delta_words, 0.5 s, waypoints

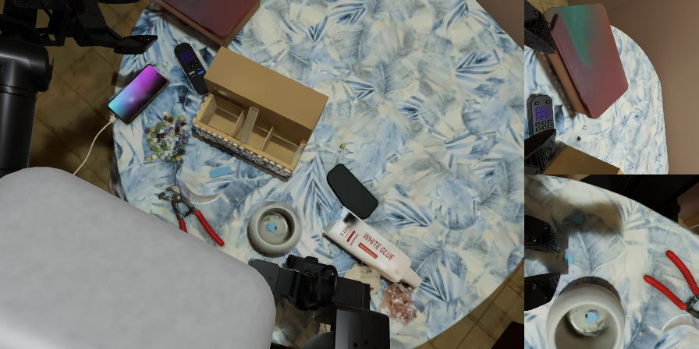R 50 857 -53, -24 97 6, 23 -1 97, 25. L -234 777 477, 73 57 37, 45 1 -89, 92. Camera 917, 0 98 18, 100 0 0

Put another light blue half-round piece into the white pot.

R left 11 down 47 near 2 tipaway 0 open 1
